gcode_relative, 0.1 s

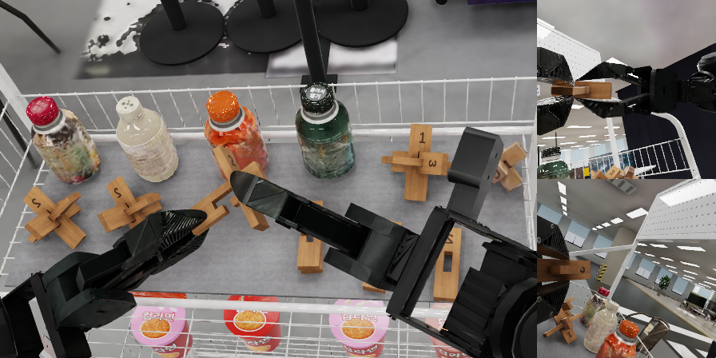R 528 -20 192, 45 89 2, 40 -18 -90, 24. L 502 32 168, 42 -84 35, 38 -19 -91, 8. Camera 151 -202 733, 56 24 -79, 14 -97 -19

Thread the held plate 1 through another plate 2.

T1 G91 G1 X-1.8 Y2.6 Z-1.2 A0.0 B0.0 C0.0 S0.0
T2 G91 G1 X0.0 Y0.0 Z0.0 A0.0 B0.0 C0.0 S0.0
